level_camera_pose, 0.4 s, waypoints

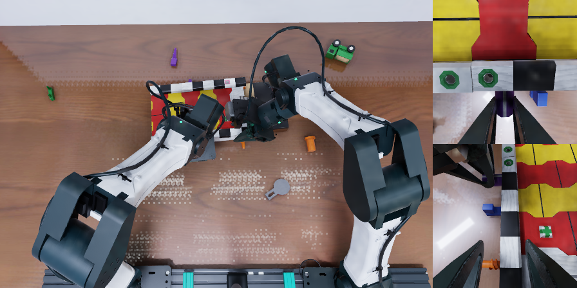R 36 723 307, -70 71 -11, -11 4 99, 46. L -73 746 266, -3 96 26, 100 1 9, 19. Camera 794, -2 93 35, 100 2 0
R509681327430571489489504599046 L482687317497596526600501509019

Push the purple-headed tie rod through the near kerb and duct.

R517670330430571494490499600046 L482687317497596527600501509000
